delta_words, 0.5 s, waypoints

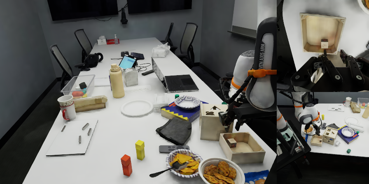R 358 508 659, -1 99 15, -100 0 -6, 43. Camera 625, -4 42 91, 100 8 0

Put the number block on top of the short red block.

R right 21 down 28 away 10 cw 1 open 1
